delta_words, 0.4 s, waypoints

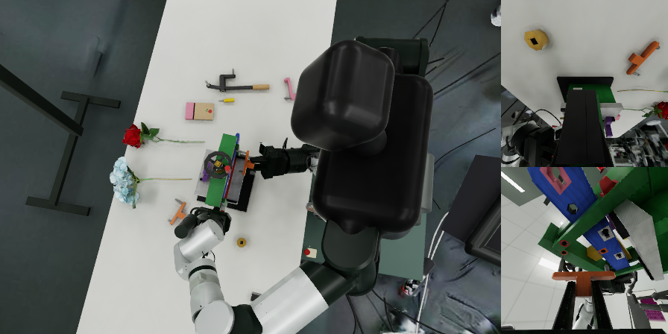R 13 1063 252, -93 -32 -16, -15 74 -66, 20. L -110 1080 90, 9 92 38, -97 0 23, 22. Camera 1250, 0 97 22, 100 0 0

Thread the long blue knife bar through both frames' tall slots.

R left 5 away 1 tipaway 0 close 20 L right 0 close 22
